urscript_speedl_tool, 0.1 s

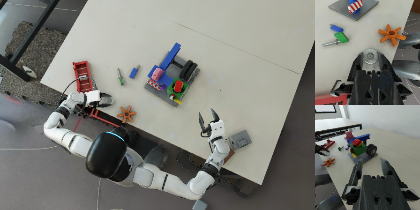R 204 1178 245, -29 21 93, 95 0 30, 49. L -237 1376 349, 86 50 9, 9 2 -100, 39. Camera 1398, 0 97 23, 100 0 0

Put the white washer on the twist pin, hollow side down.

speedl(in_tool([0.000, 0.000, 0.000, 0.00, 0.00, 0.00]), a=5) # right
rq_move(105) # right
speedl(in_tool([-0.019, -0.003, 0.011, -0.02, 0.03, -0.03]), a=5) # left
rq_move(255) # left
